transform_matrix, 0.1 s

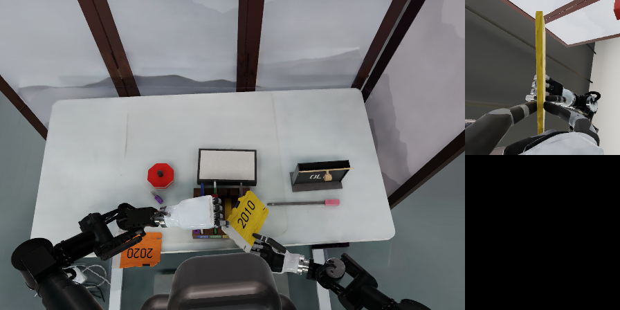R 269 -85 199, 50 55 67, 19 68 -70, 5, tips -28 137 180, -33 160 188, -34 130 137, -57 132 135, -75 133 133. L 278 -17 265, -18 -71 -68, -17 -66 73, 5, tips 45 135 179, 51 158 186, 48 129 136, 70 131 131, 89 132 128. Camera 1 -12 1275, 43 -2 -90, -1 -100 2
right matrix: 0.844 0.195 0.500 0.269 -0.482 0.683 0.549 -0.085 -0.234 -0.704 0.670 0.199; gripper: 0.005; thumb: -0.028 0.137 0.180; index: -0.033 0.160 0.188; middle: -0.034 0.130 0.137; ring: -0.057 0.132 0.135; little: -0.075 0.133 0.133
left matrix: 0.968 -0.173 -0.181 0.278 -0.250 -0.658 -0.710 -0.017 0.004 0.732 -0.681 0.265; gripper: 0.005; thumb: 0.045 0.135 0.179; index: 0.051 0.158 0.186; middle: 0.048 0.129 0.136; ring: 0.070 0.131 0.131; little: 0.089 0.132 0.128

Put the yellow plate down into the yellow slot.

right matrix: 0.843 0.196 0.501 0.269 -0.484 0.683 0.548 -0.085 -0.235 -0.704 0.670 0.199; gripper: 0.028; index: -0.034 0.162 0.189
left matrix: 0.968 -0.174 -0.180 0.277 -0.250 -0.659 -0.710 -0.017 0.005 0.732 -0.681 0.265; gripper: 0.000
